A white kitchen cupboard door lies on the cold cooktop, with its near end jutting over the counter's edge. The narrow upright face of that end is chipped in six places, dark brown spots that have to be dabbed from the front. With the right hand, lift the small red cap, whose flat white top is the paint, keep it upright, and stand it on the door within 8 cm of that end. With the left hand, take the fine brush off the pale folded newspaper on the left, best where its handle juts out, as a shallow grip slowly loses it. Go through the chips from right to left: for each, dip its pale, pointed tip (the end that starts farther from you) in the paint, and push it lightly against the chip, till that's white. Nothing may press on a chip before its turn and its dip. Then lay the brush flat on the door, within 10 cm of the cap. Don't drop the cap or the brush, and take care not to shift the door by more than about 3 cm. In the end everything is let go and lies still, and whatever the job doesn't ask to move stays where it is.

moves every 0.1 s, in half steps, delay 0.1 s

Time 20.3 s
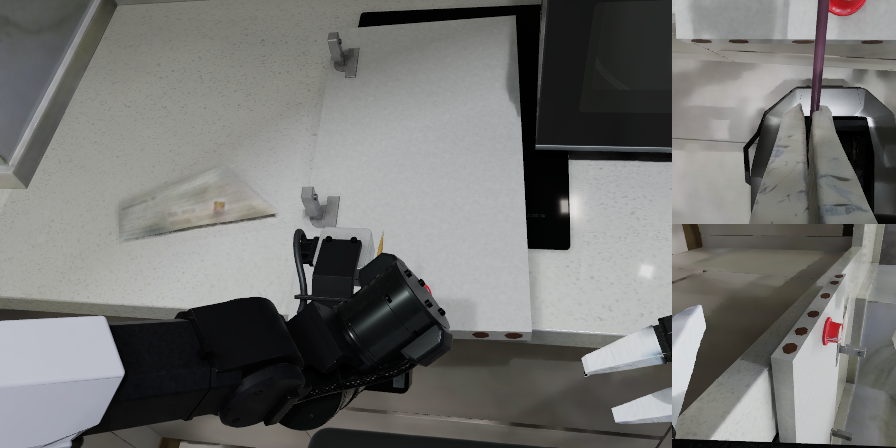C554 R531658305406534494465407514101 L480644316509586549598499482004

L514482497464496505497
L515482501464496505497
L514484503464496505497
L515486507464496505497
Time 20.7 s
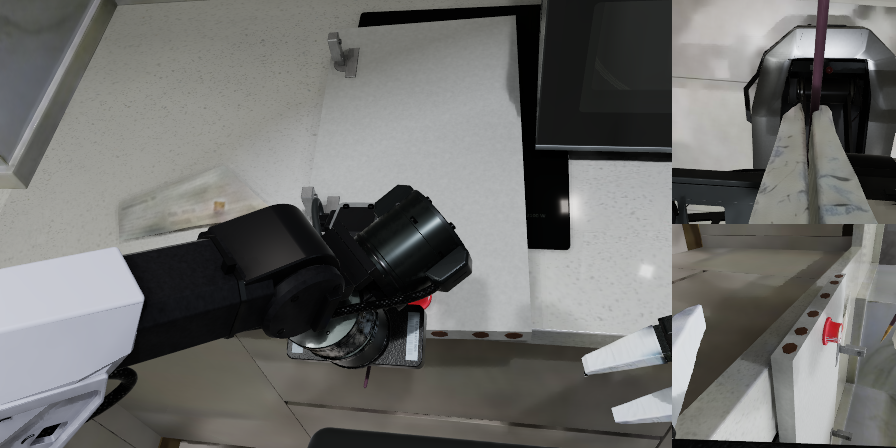C554 R531658305406534494465407514101 L483640314505597525599499484004

L514488510464496505497
L515490511464494505497
L516492513464494505497
L516492515464496505497
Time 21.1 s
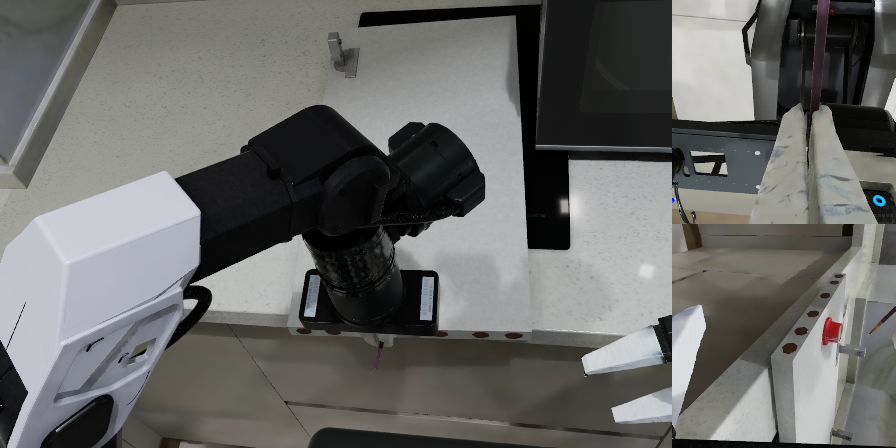C554 R531658305406534494465407514101 L485638314501600499599499487004

L512504515478498504497
L507514512494498500497
L501516502
L497514499
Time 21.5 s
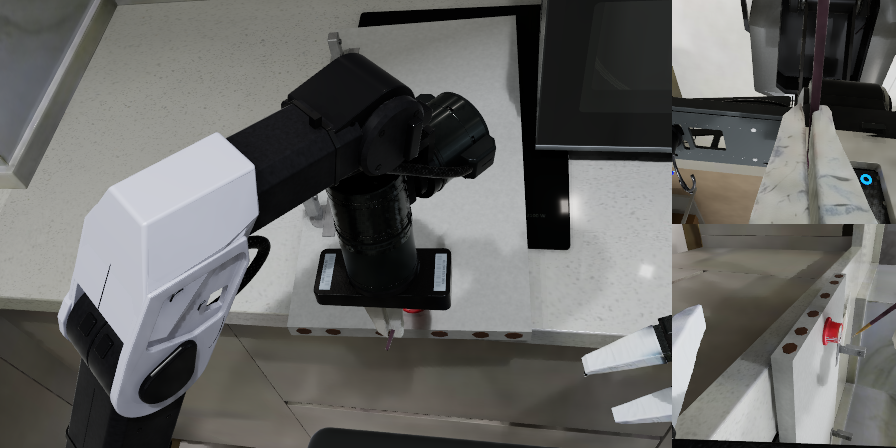C554 R531658305406534494465407514101 L487639316498599487599500488004

L497514499
L500510500
L500506500
hold
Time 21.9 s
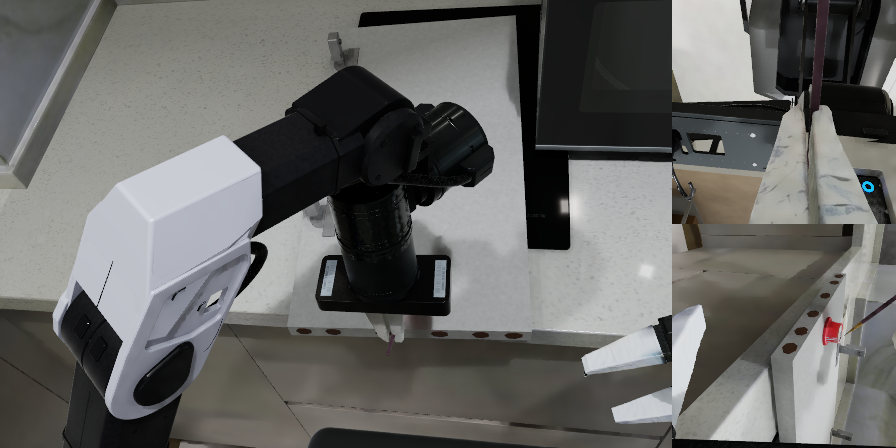C554 R531658305406534494465407514101 L487641316498599487599500488004

hold
hold
hold
hold
hold
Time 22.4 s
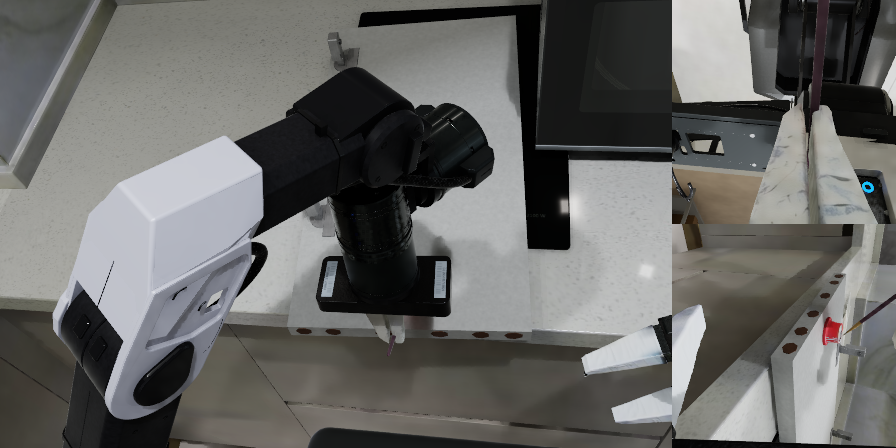C554 R531658305406534494465407514101 L487641316499599486599500488004

hold
L499502496
L498504494
L500508494
L500510496
L501508497
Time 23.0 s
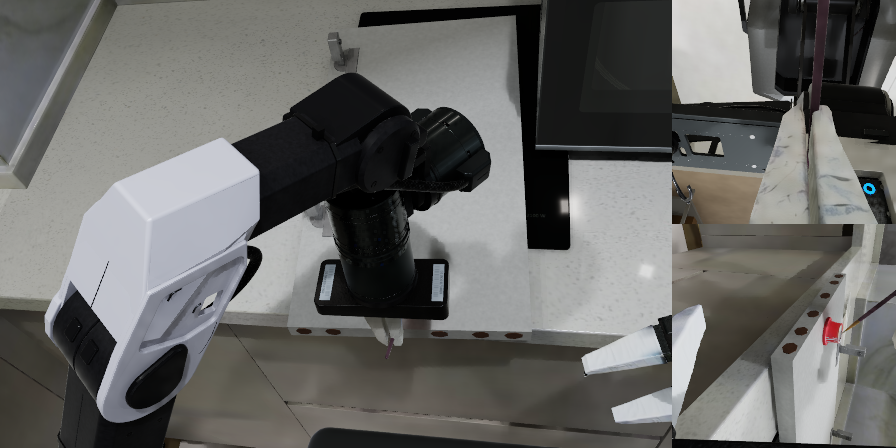C554 R531658305406534494465407514101 L487642316499599487599499488004

hold
hold
hold
L501504497
L500508496
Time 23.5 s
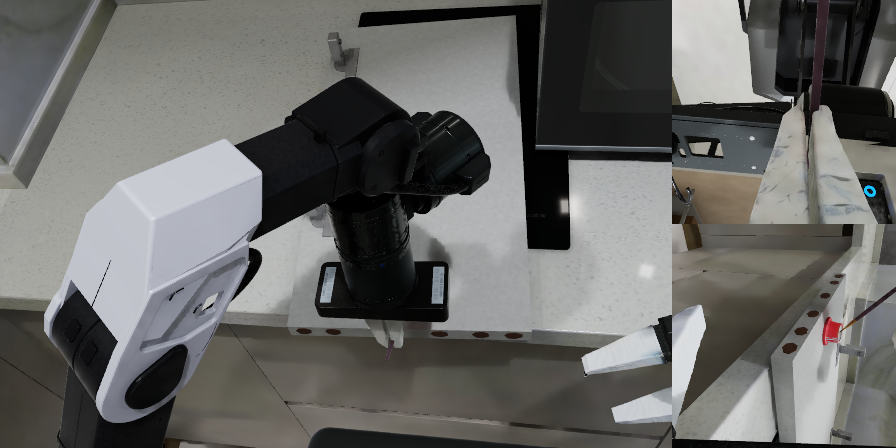C554 R531658305406534494465407514101 L487643316499599486599499488004

L500506496
L500504496
L501484497
L499466498
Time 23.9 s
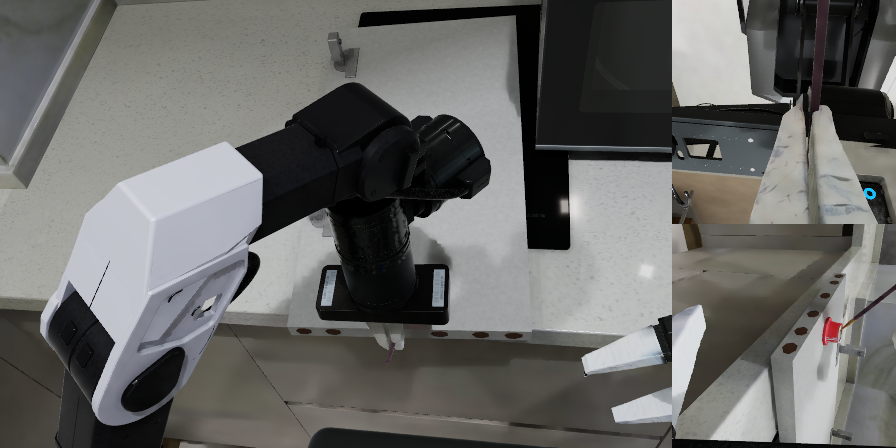C554 R531658305406534494465407514101 L486643315499599486599499488004

L522476479506500500497
L541498456512500498497
L545508444513506499497
L543516445513506499497
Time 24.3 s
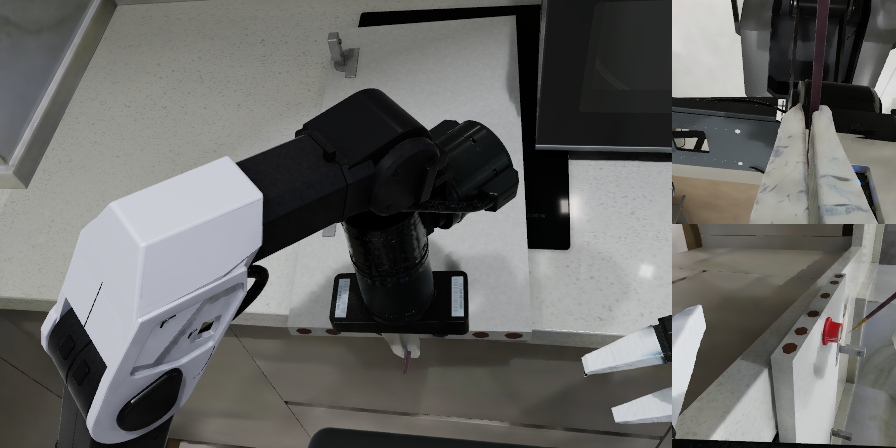C554 R531658305406534494465407514101 L491640310500600491599499490004

L547520448515502499497
L545522449515504499497
L544530453516504498497
L546538459519504499497
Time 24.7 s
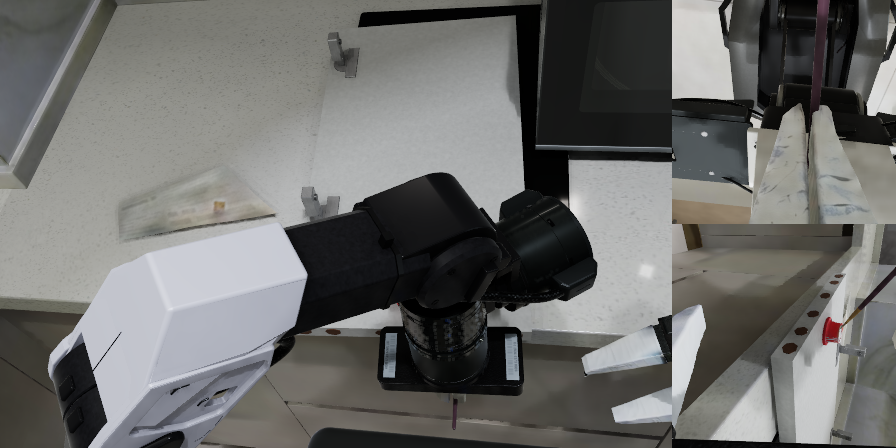C554 R531658305406534494465407514101 L500644301501600501599499490004

L543540460517504500497
L535544469513504501497
L525544482511502502497
L520540490511502500497
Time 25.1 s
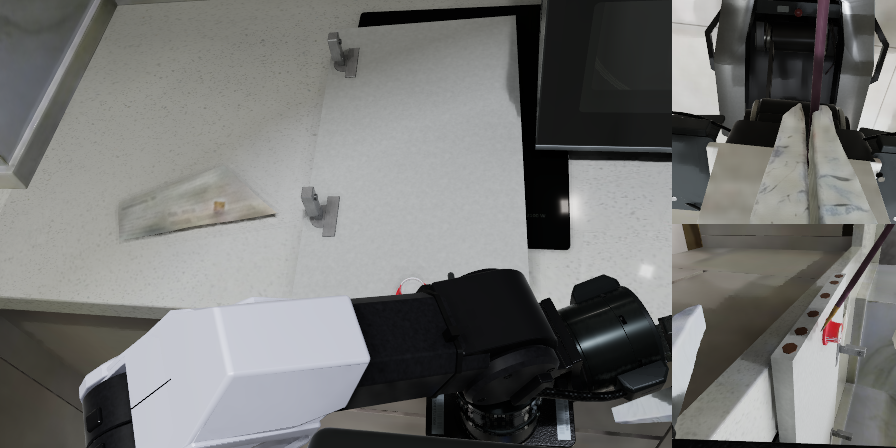C554 R531658305406534494465407514101 L508651295503599512599499489004

L516534492509502501497
L512526493507500502497
L511522494
L507516495504500500497
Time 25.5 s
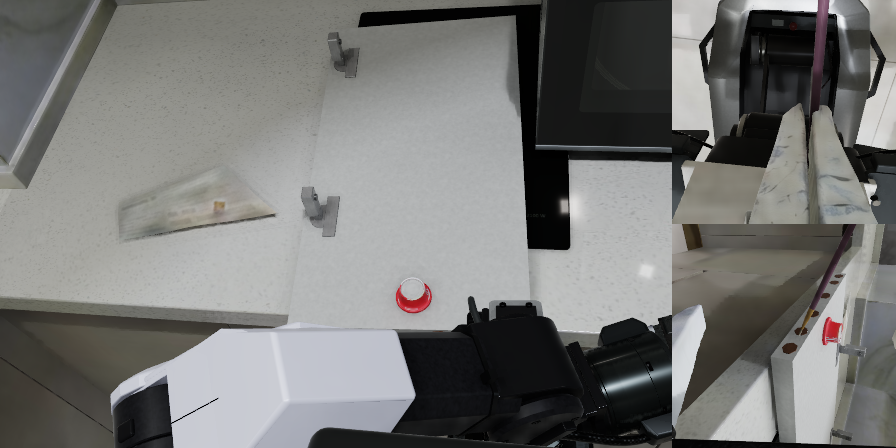C554 R531658305406534494465407514101 L512656294503598517599499489004

L504510505
L502506510
L502504516
L502504521
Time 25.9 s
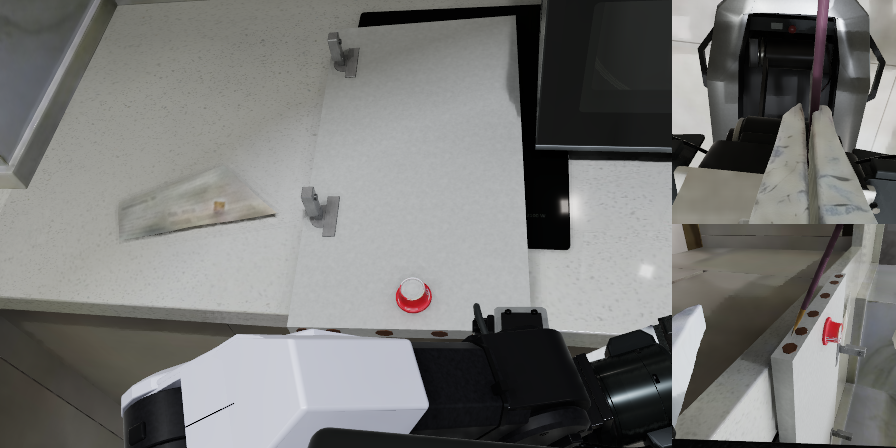C554 R531658305406534494465407514101 L512658294503598519599499488004

L502502516
L501500508
L500500504
L500502504
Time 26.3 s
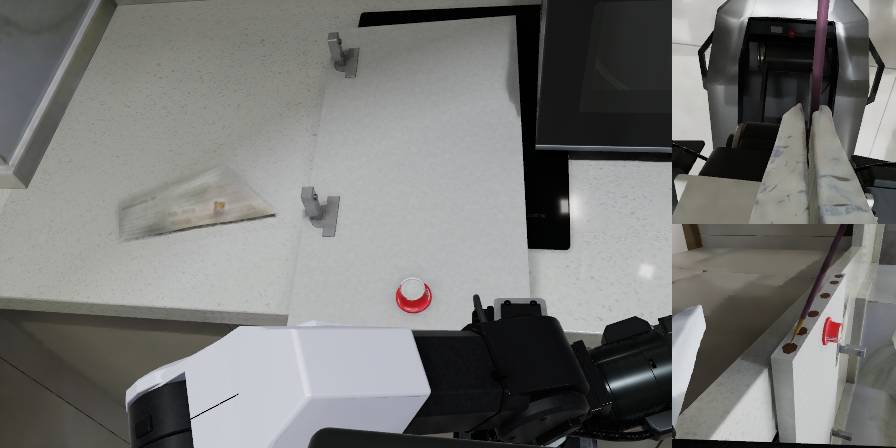C554 R531658305406534494465407514101 L512658296503598519599499489004

L500502504
L500502504
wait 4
L500500504
L501500508
L502500510
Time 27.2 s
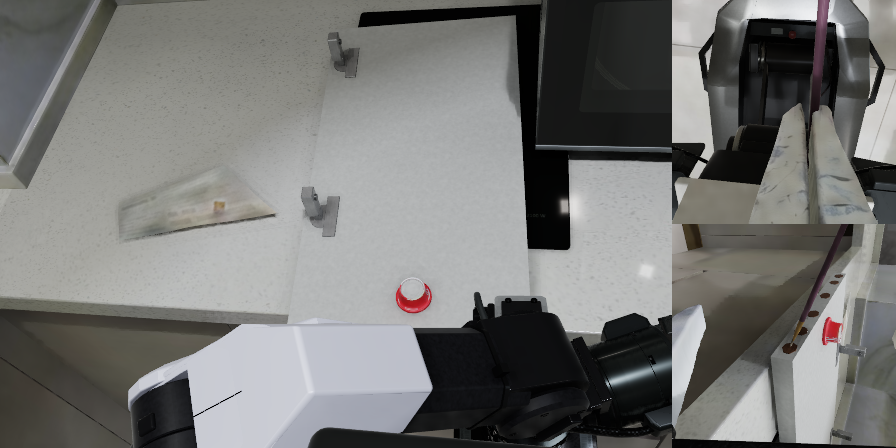C554 R531658305406534494465407514101 L513658297503598519599499488004

L502500510
L500500506
hold
L498500484
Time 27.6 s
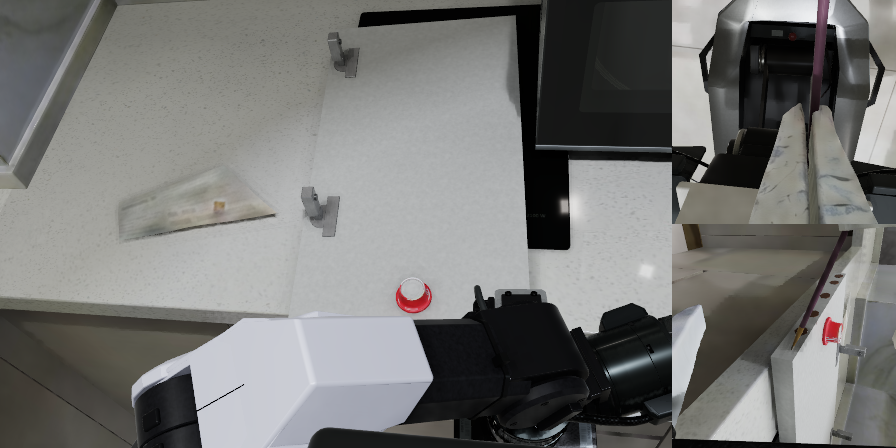C554 R531658305406534494465407514101 L513658298503598519599499488004

L495500465
L476466477488502502497
L458430497477504502497
L443416537477498500497
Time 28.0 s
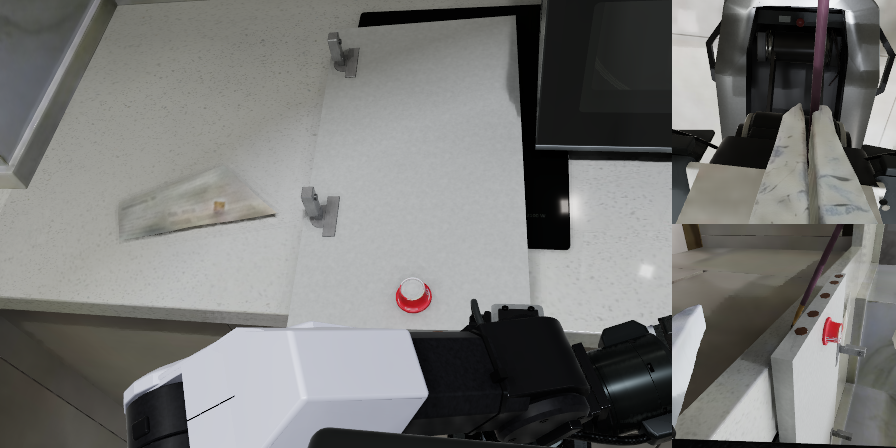C554 R531658305406534494465407514101 L509656294500599513599502487004

L438422551476496498497
L440448555478494500497
L446464555483494500497
L455474549485496501497
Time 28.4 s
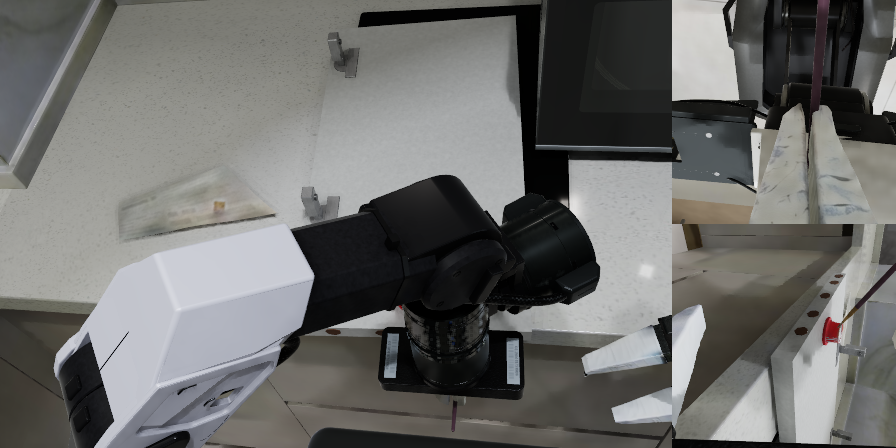C554 R531658305406534494465407514101 L498644303499600498599500487004

L461482545489498500497
L467492538489498500497
L472494532492498501497
L478494528494498500497
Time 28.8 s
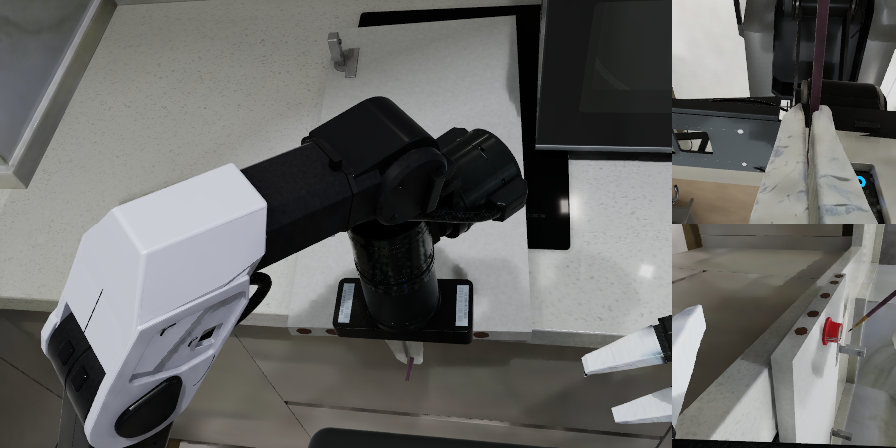C554 R531658305406534494465407514101 L490640311499600490599500487004

L484496521494498500497
L487496516
L492504507
L498510501
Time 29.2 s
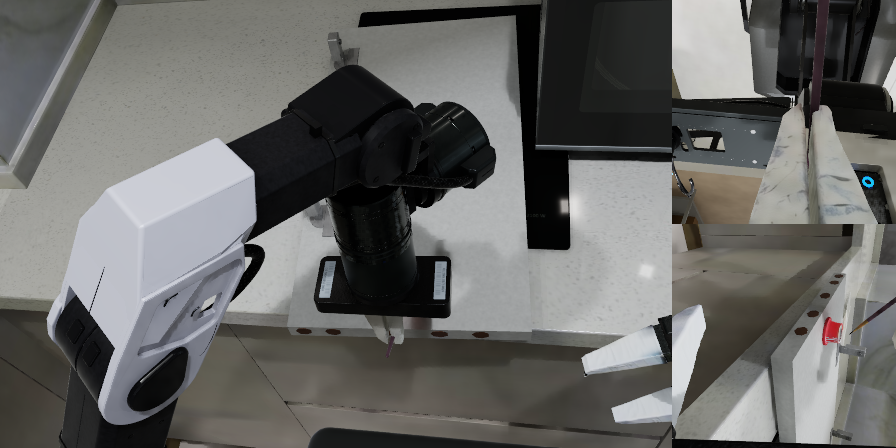C554 R531658305406534494465407514101 L487640315498599487599500488004

L501516497
L500516496
L500514496
L500508496
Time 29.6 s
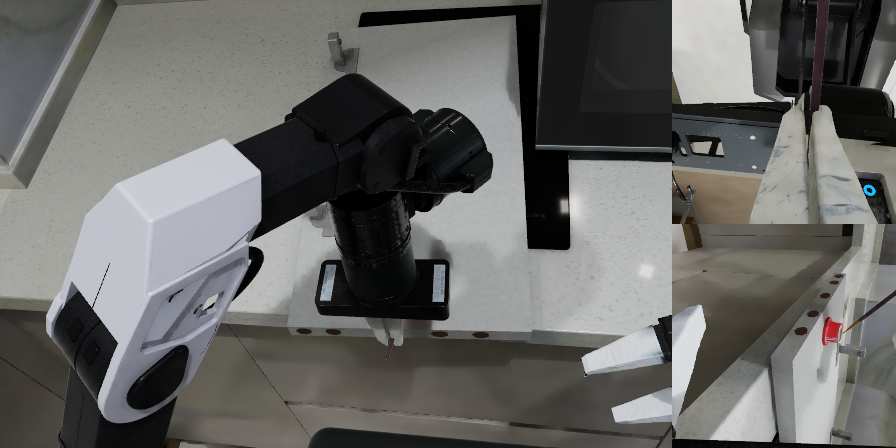C554 R531658305406534494465407514101 L487642316498599487599500488004

L502502495
L502498495
L503498497
L503498497
L503498497
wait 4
L499504498
L499508496
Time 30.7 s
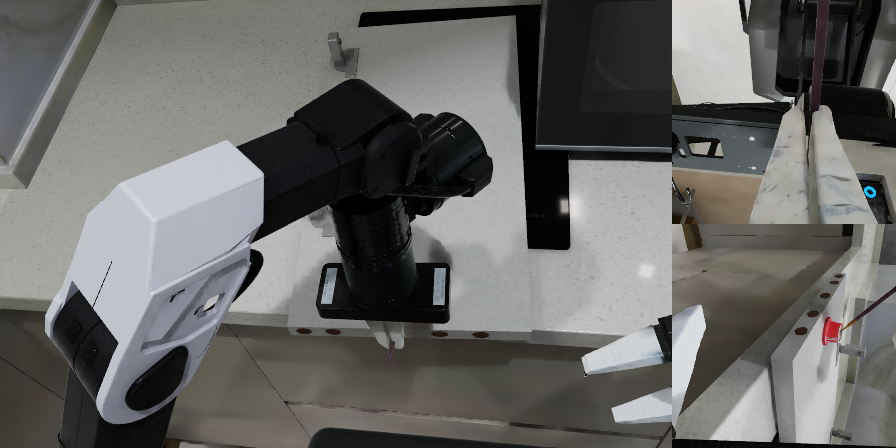C554 R531658305406534494465407514101 L487643316499599487599500488004

L499506496
L499502496
L499484498
L499466498
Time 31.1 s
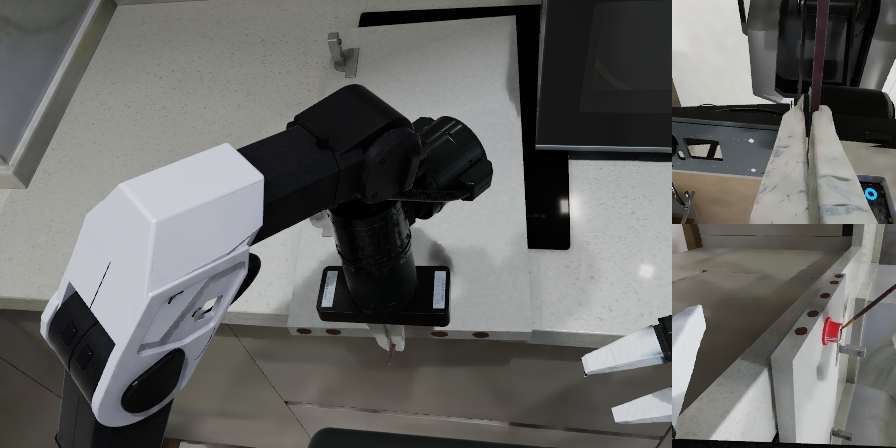C554 R531658305406534494465407514101 L487643315499599487599500488004

L517478477506500500497
L532502454514500497497
L538516432516504498497
L522512451511504500497
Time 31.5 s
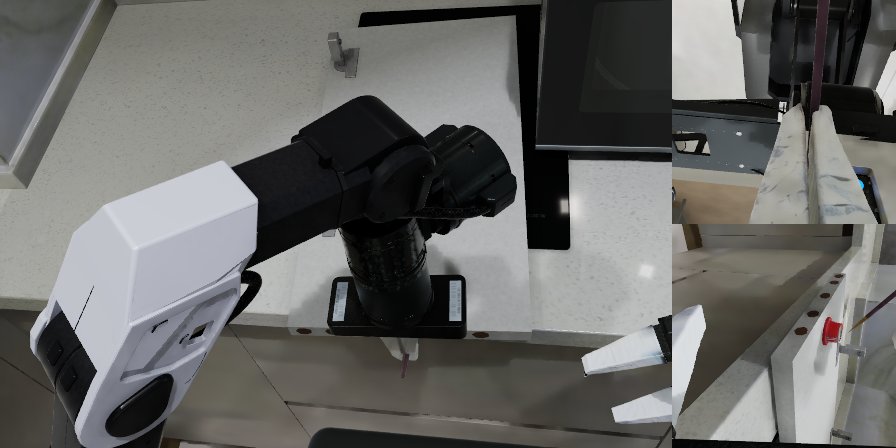C554 R531658305406534494465407514101 L491641310500600493599499490004

L523522459511504500497
L528534461517500500497
L537542445519502499497
L523530459513504499497
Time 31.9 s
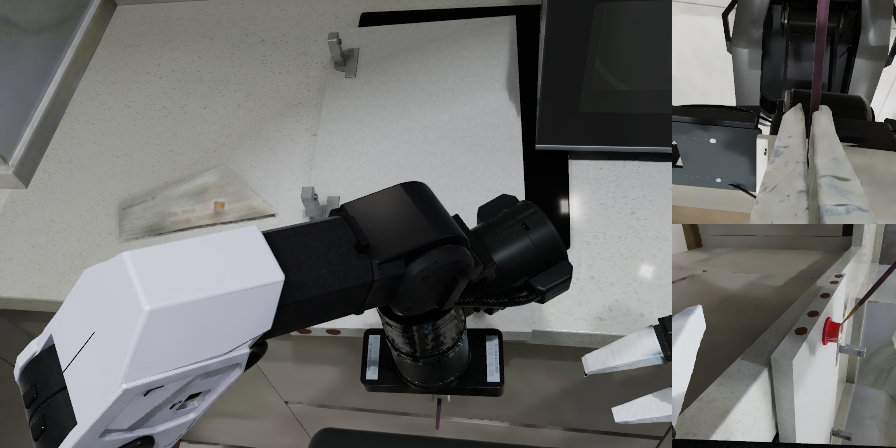C554 R531658305406534494465407514101 L497646301502600503599499490004

L518536474513504499497
L517542489515500501497
L516546485513502501497
L513540489511500502497
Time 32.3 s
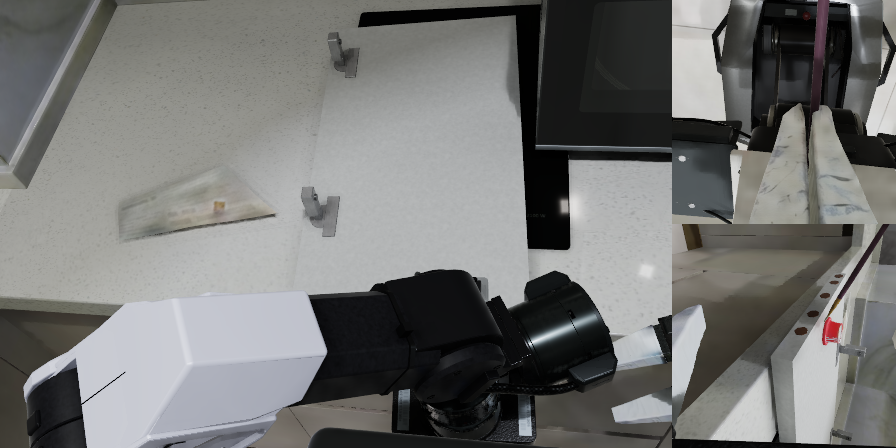C554 R531658305406534494465407514101 L502652297503599513599498488004

L507534491509500501497
L508528493507500502497
L503520497
L502510506
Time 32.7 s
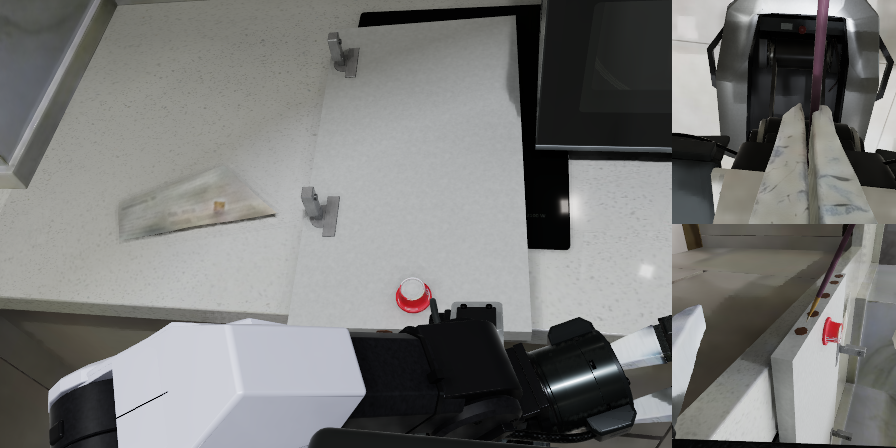C554 R531658305406534494465407514101 L504657295504598518599498488004

L499504513
L498504518
L500504522
L502504521
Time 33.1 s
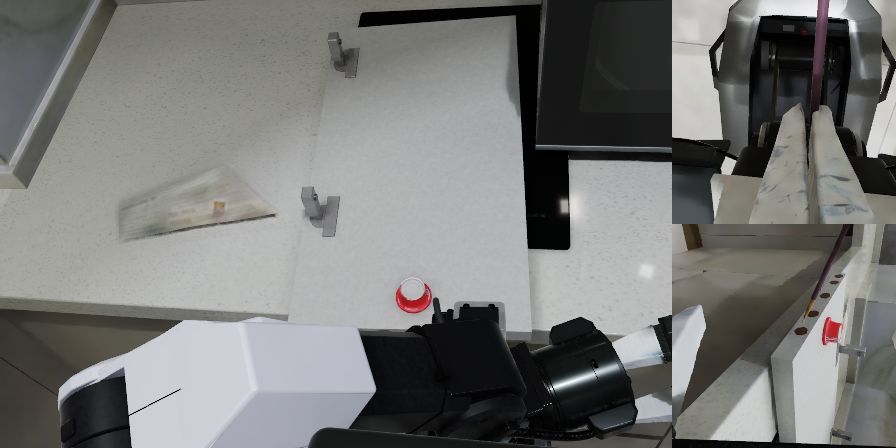C554 R531658305406534494465407514101 L504658296503598518599499488004

L501502515
L499502509
L498502505
L498502505
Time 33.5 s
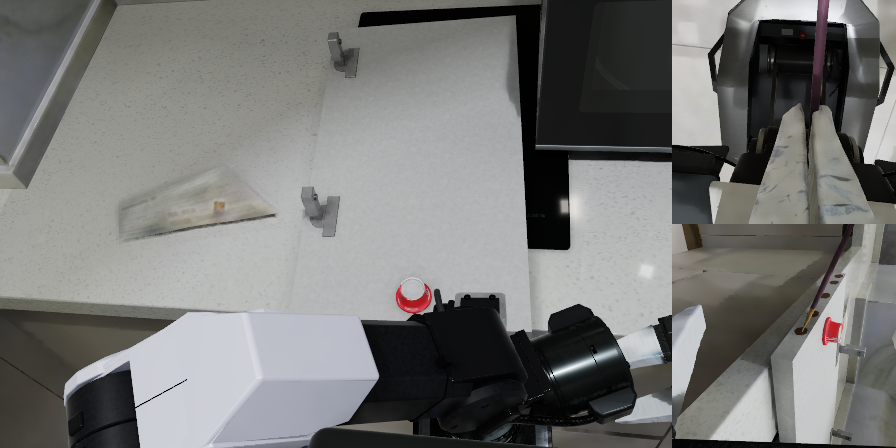C554 R531658305406534494465407514101 L504658298503598519599499488004

L498502505
L498502505
L497502503
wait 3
L499502503
L500502506
L500500504
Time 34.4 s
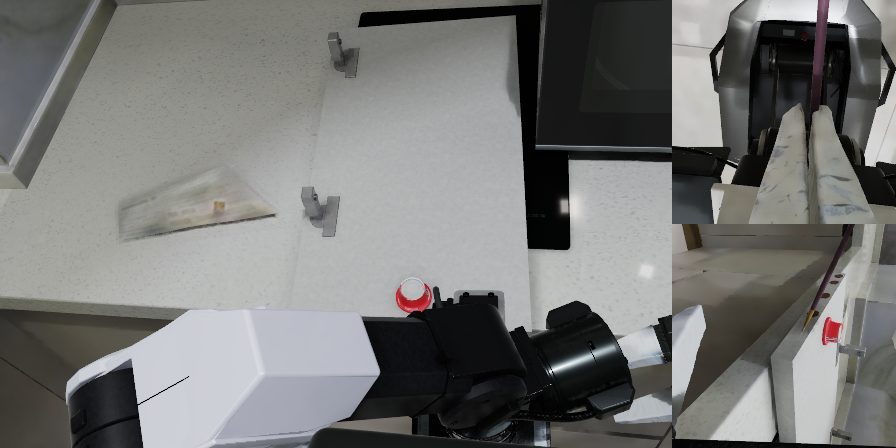C554 R531658305406534494465407514101 L504659299503598519599500488004

hold
L500498483
L498498467
L480456480487502501497
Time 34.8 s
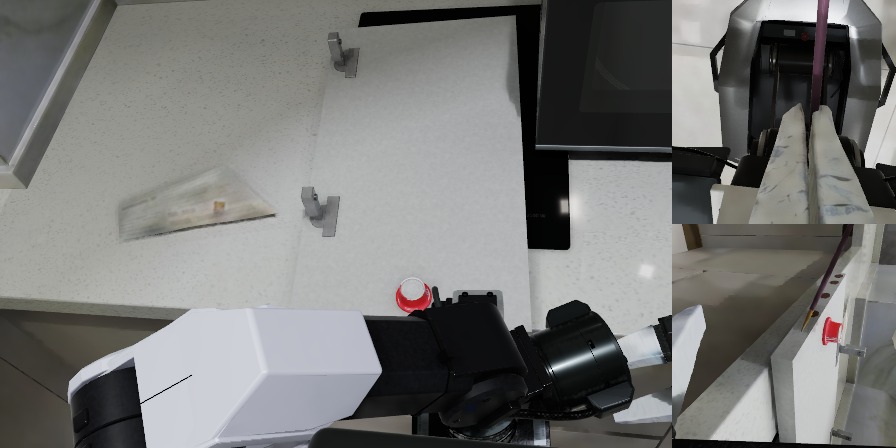C554 R531658305406534494465407514101 L504659298502598519599500489004

L464414505473504502497
L452400555470496499497
L447414580471494498497
L450450577477494500497
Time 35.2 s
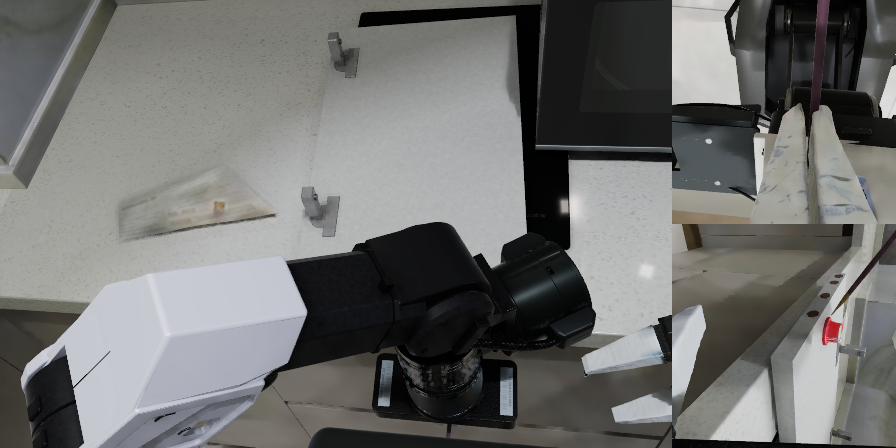C554 R531658305406534494465407514101 L496646300500600501599500486004

L466476562485494501497
L478490545490496502497
L485492534491498499497
L485494529493498498497
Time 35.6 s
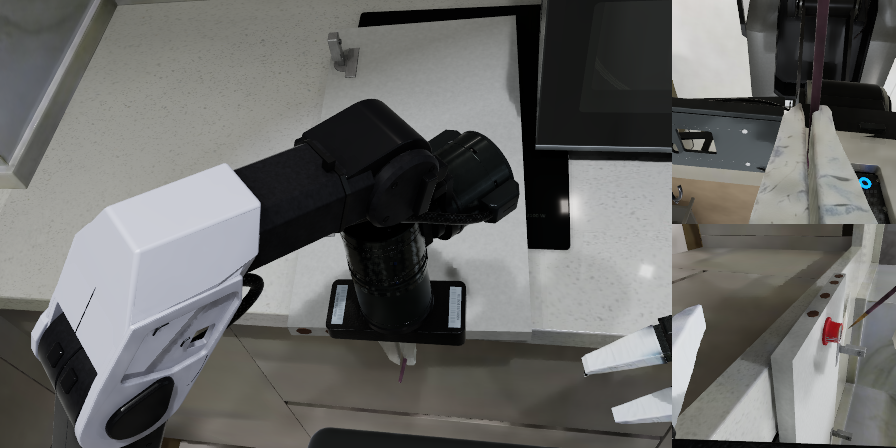C554 R531658305406534494465407514101 L489640311499599490599500487004

L488494524494498500497
L493496515
L498504507
L501510502
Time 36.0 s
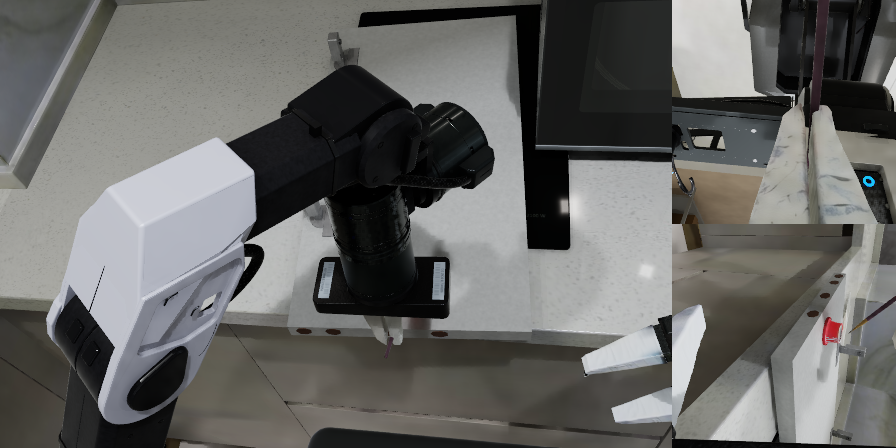C554 R531658305406534494465407514101 L487640315498599487599500488004

L502514499
L501516497
L501514497
L501508497
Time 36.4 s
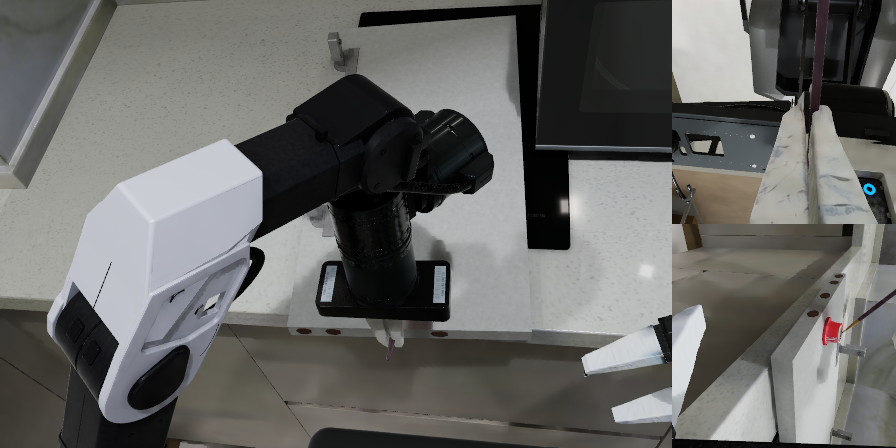C554 R531658305406534494465407514101 L487642315498599487599500488004

hold
hold
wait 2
L501502497
L500504496
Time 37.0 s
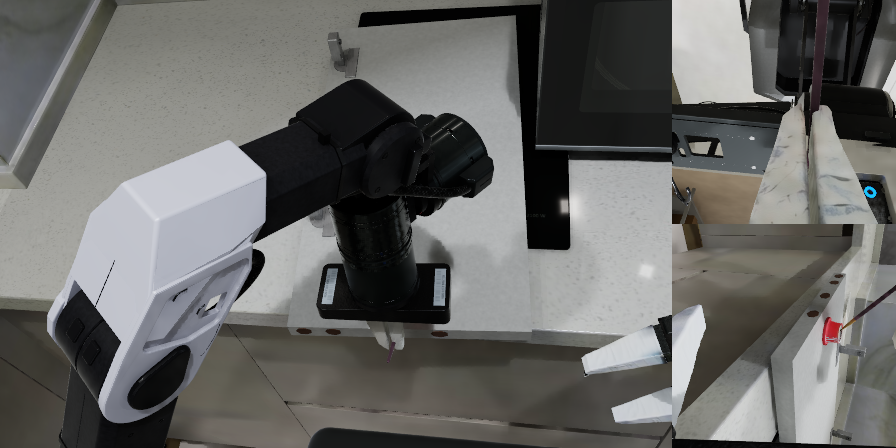C554 R531658305406534494465407514101 L487643315498599486599500488004

L499504496
hold
L501484497
L501466497
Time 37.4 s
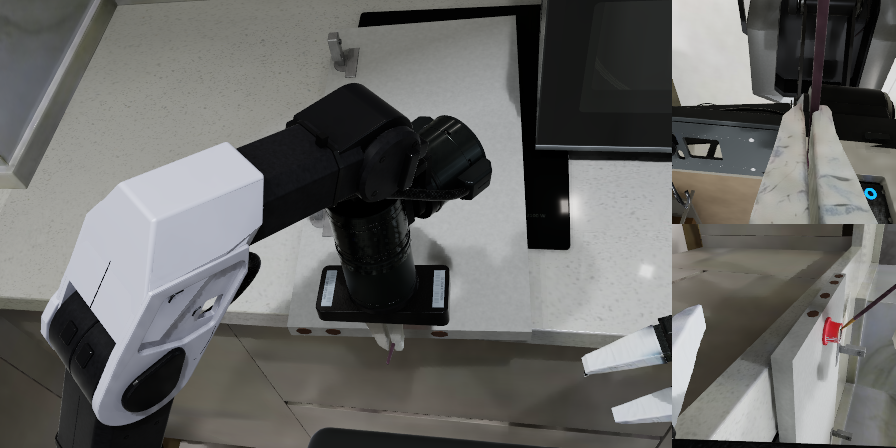C554 R531658305406534494465407514101 L486643315499599487599500488004

L509480473508500499497
L514504447518500495497
L512516429516504498497
L511528434519504499497
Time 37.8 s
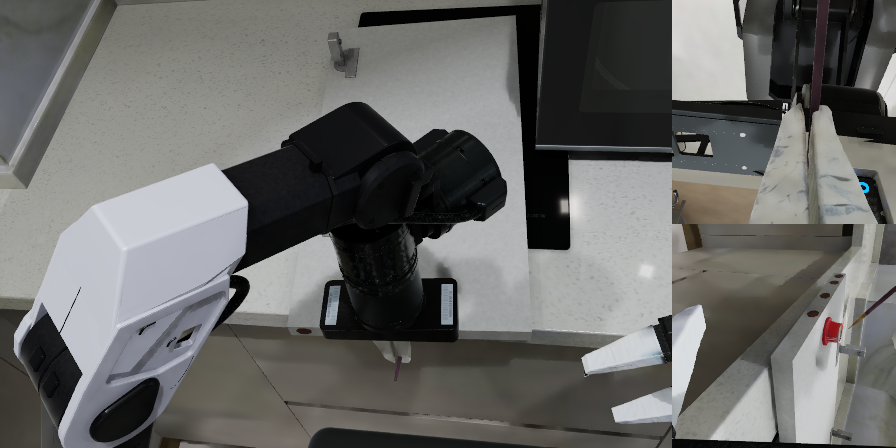C554 R531658305406534494465407514101 L488641309500600493599499490004

L514542441523504500497
L512546442521506498497
L508548459519504499497
L507548478517502500497
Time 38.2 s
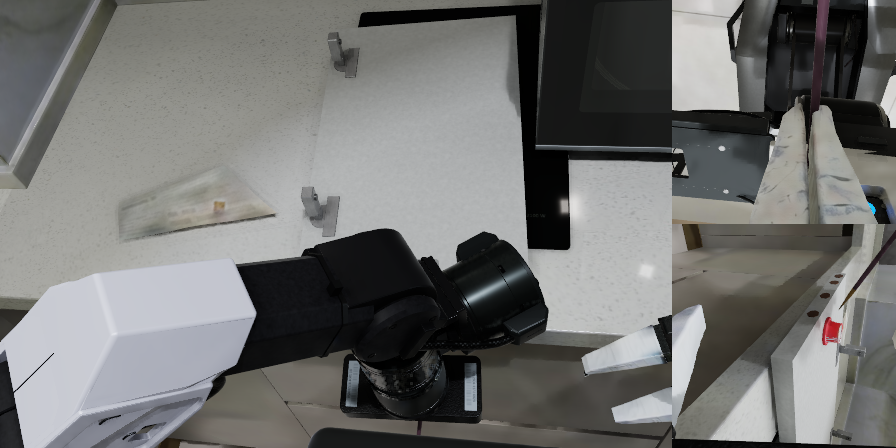C554 R531658305406534494465407514101 L491649299502600508599499489004

L505544485513502499497
L504538488511502500497
L501530491509502501497
L502524493507502502497
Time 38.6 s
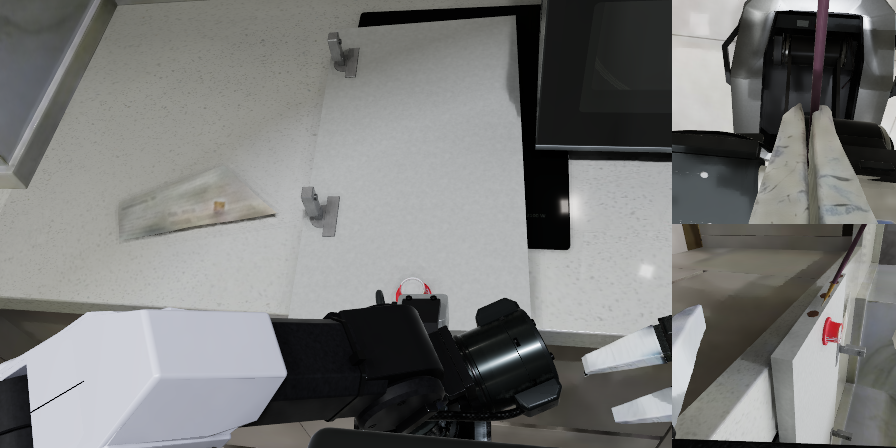C554 R531658305406534494465407514101 L493656297503598517599499489004

L501514504
L502508510
L502504516
L501502519
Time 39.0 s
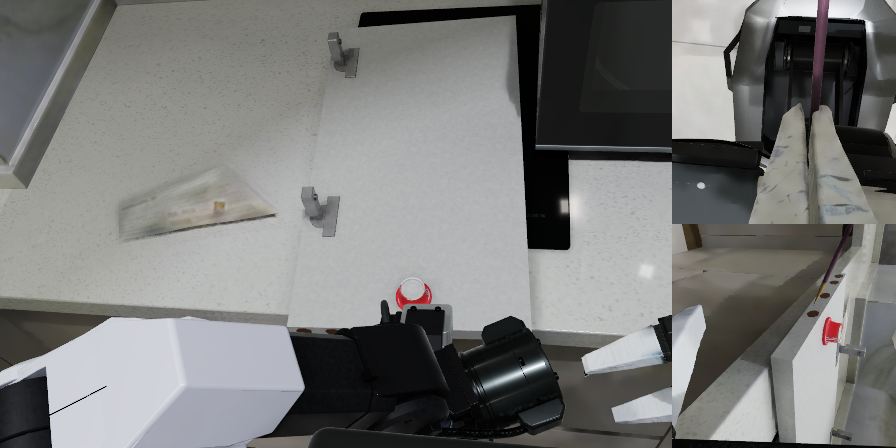C554 R531658305406534494465407514101 L493659297502598519599500488004

L503500520
L503500514
L503502507
hold
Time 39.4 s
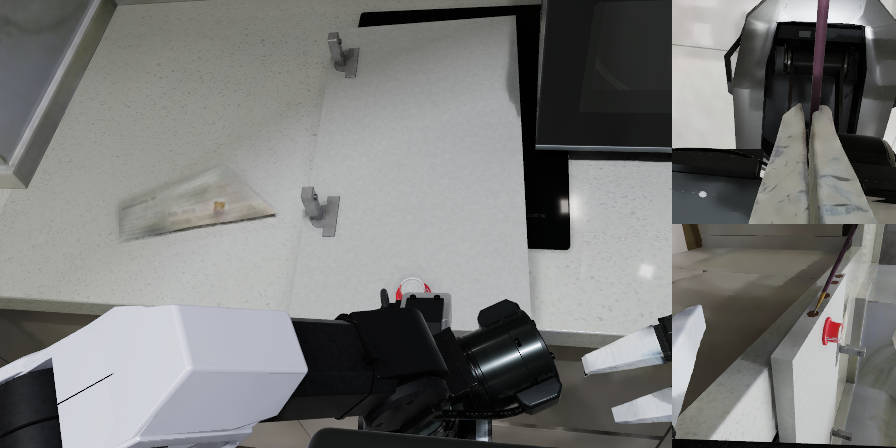C554 R531658305406534494465407514101 L493659299502598519599500488004

hold
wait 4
L500500504
L501500508
L500500506
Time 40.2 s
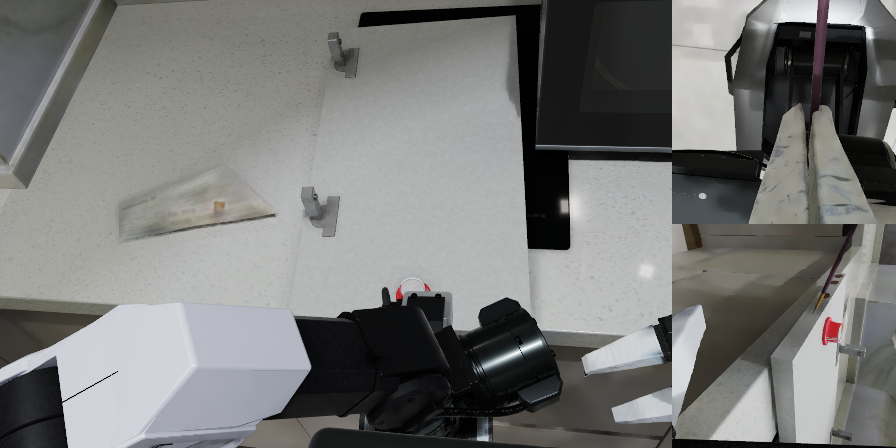C554 R531658305406534494465407514101 L493659300502598519599500488004

hold
L498500484
L495500465
L491460478487502501497
